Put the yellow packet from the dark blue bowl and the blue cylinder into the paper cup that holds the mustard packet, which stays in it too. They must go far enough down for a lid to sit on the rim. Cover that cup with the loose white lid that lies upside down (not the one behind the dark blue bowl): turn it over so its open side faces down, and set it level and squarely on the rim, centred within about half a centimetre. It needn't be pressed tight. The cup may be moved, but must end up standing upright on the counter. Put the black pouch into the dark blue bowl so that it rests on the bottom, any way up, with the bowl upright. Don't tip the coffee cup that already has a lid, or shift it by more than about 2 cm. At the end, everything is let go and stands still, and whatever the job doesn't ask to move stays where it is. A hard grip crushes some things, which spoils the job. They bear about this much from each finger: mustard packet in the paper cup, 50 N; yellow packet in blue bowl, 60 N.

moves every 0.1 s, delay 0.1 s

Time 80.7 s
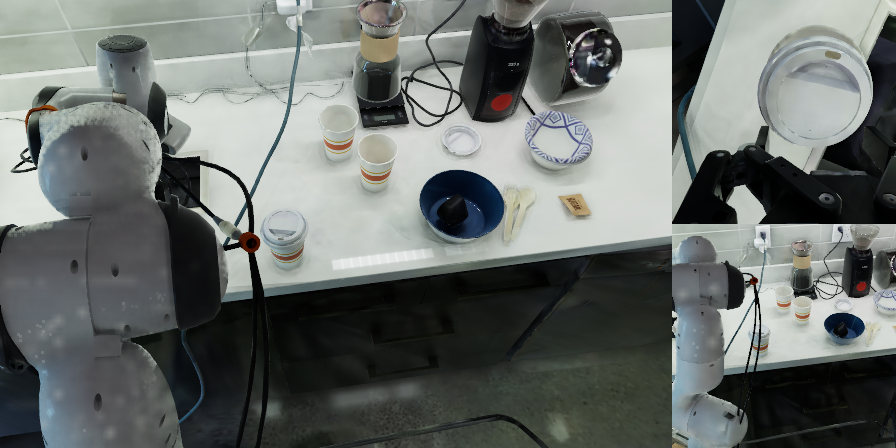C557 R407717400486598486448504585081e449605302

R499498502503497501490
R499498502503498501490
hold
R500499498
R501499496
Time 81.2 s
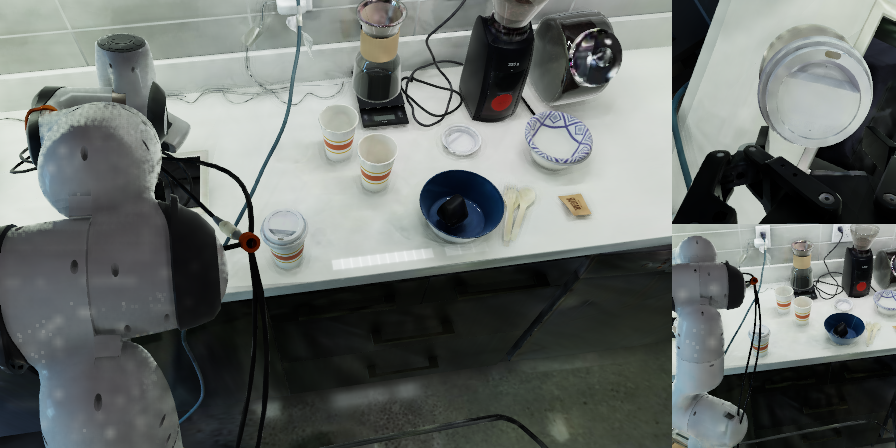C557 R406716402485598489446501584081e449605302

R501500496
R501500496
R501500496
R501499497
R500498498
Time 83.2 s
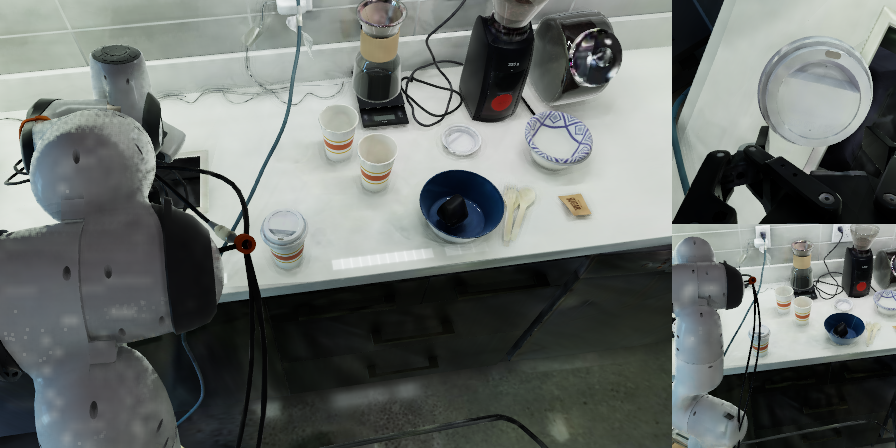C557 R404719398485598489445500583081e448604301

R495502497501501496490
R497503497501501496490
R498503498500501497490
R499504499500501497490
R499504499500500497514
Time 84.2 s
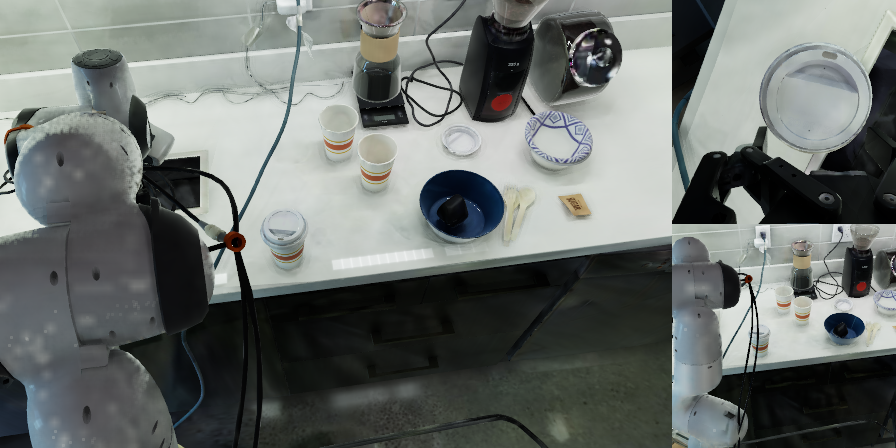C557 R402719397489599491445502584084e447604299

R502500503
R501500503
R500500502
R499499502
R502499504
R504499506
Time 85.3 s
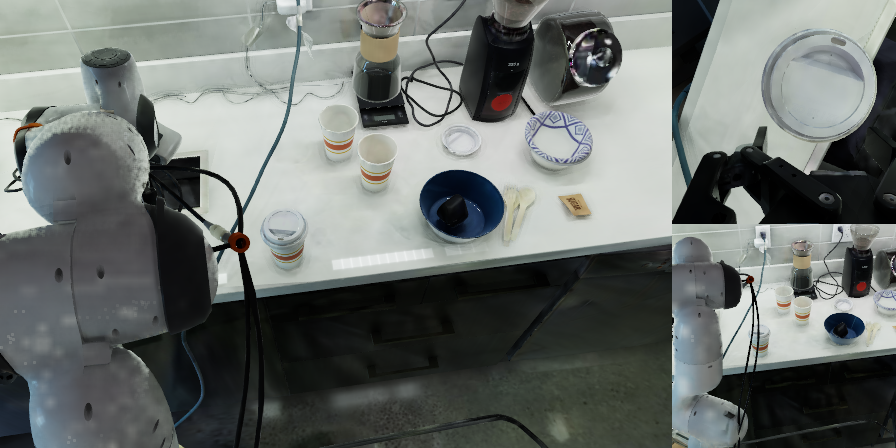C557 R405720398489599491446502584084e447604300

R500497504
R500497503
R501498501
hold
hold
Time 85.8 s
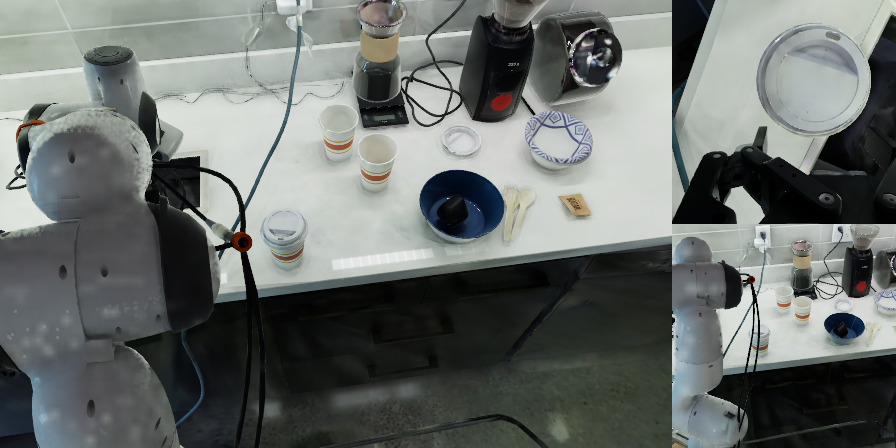C557 R405719400489599492445501584084e448605301

R499499498
R499499497
R499499497
R499499498
R499499499
hold
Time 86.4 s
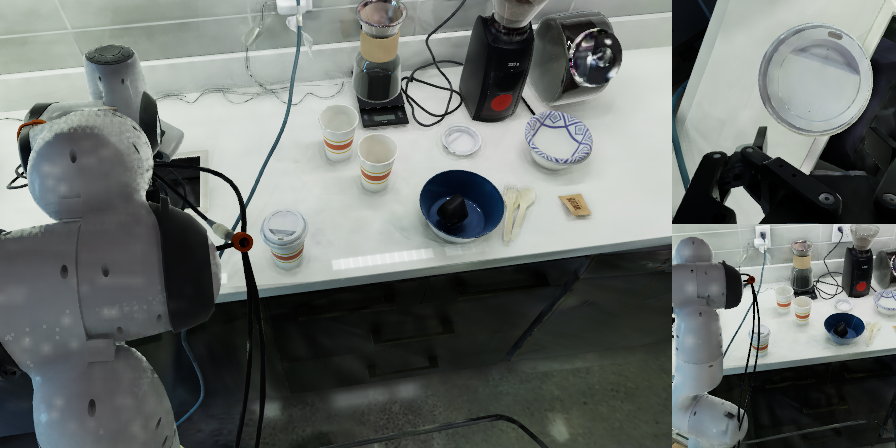C557 R405719400489599491445501583084e448605301

hold
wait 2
R501492501
R503485502
R507471498502501498500
R510460493504501495500
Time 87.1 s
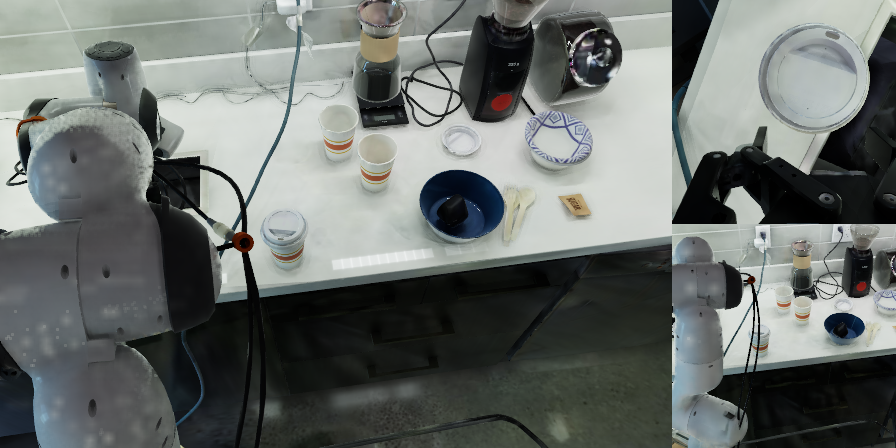C557 R406718400489599490445502583084e448605301

R513456485506500492500
R514455478508500489500
R512465477507501490500
R512477477506501491500
R511490481504502494500
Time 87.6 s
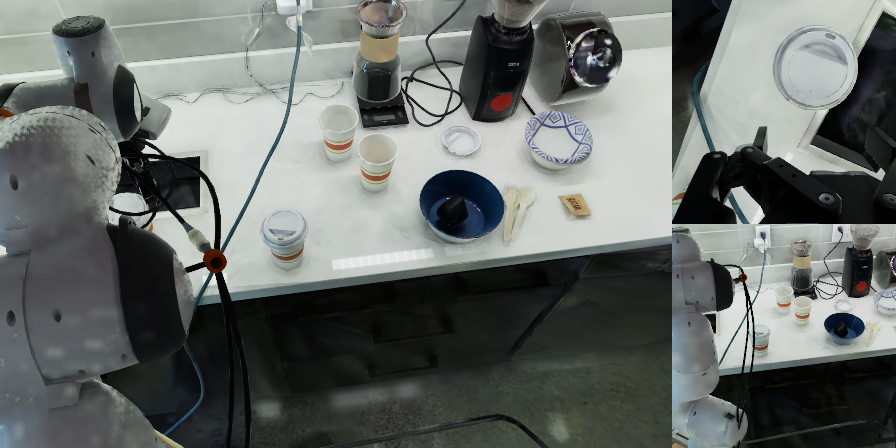C557 R408704399496600496444501583084e444600291

R509498486503502496500
R507502490502502497500
R505502493502502498500
R505502494502502499500
R505501495502502499500
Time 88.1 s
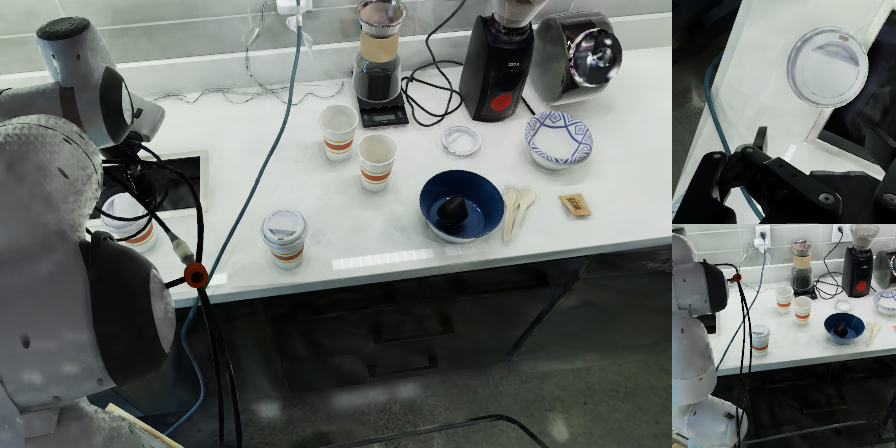C557 R410701395500600498444502583084e442598286

R504500496502502499500
R503499498502502499500
hold
hold
R499501502
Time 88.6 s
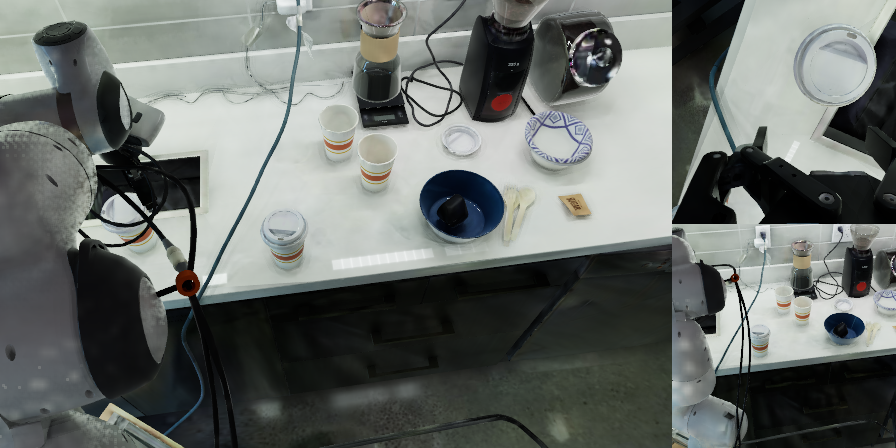C557 R411701394502600499446502584084e441598284

R498501502
R498501501
R497501501
R497501501
R497501501
R497501501
R498501501
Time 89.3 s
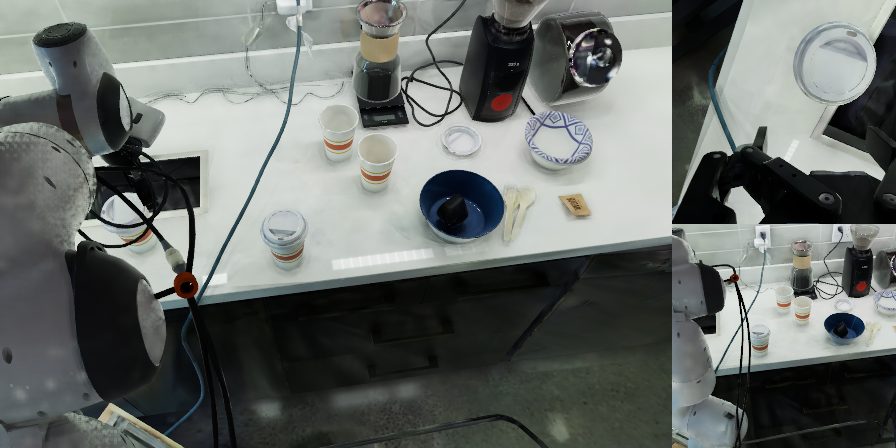C557 R411701394502600500446502584084e440598283

R498501501
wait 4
R500499502
R500499502
R500499502
hold
hold
hold
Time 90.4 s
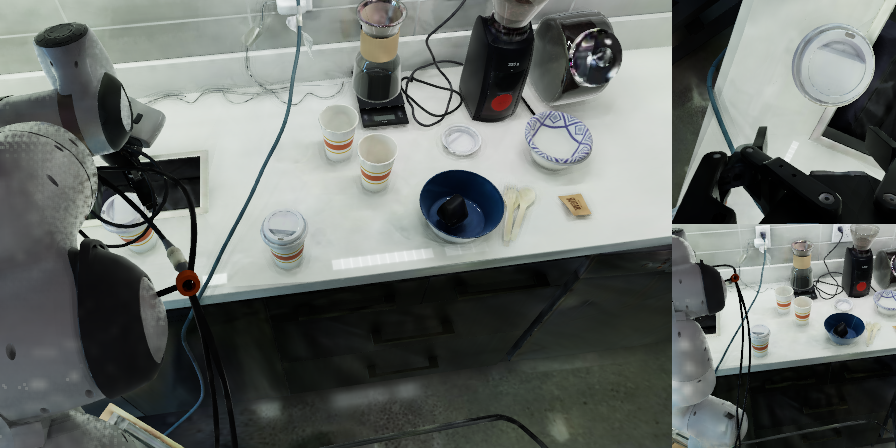C557 R411702394502600499446501584084e441598284

hold
hold
hold
hold
hold
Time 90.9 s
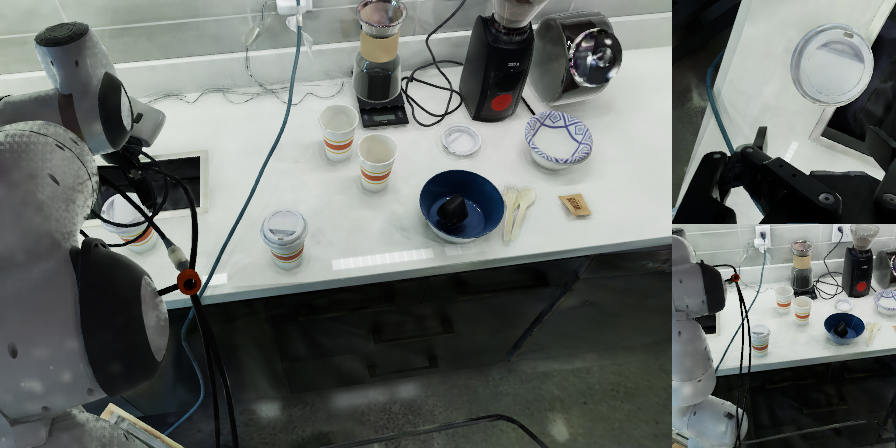C557 R411702394501600499446501584084e441598284

hold
hold
hold
hold
hold
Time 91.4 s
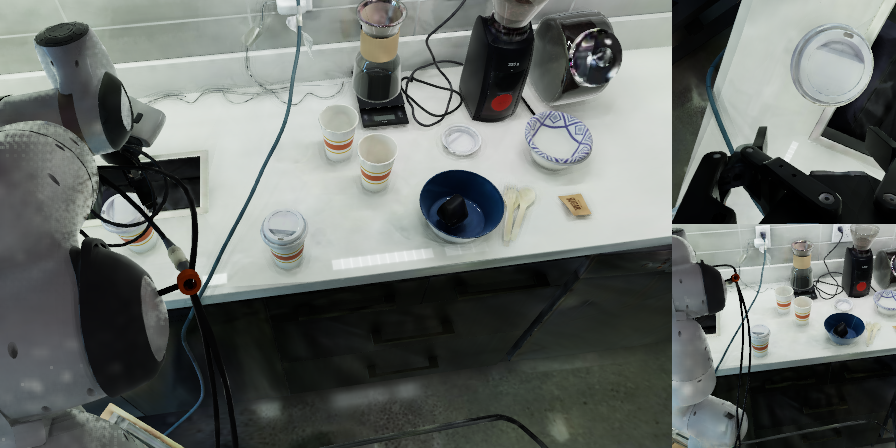C557 R411702394501600499446501584084e441598284

done
